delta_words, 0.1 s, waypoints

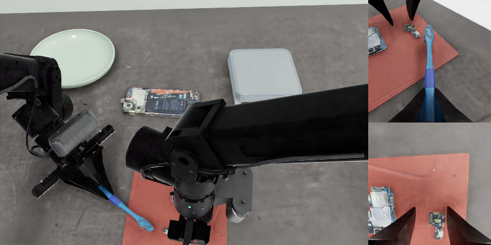R 11 590 262, -1 100 2, -16 2 -99, 33. L -136 580 317, 64 58 -50, -63 2 -78, 10. Camera 612, 0 78 63, 100 0 0

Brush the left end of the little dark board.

R left 8 up 5 near 4 tipnear 1 ccw 1 tipleft 2 open 1 L left 1 near 1 tipnear 1 close 10
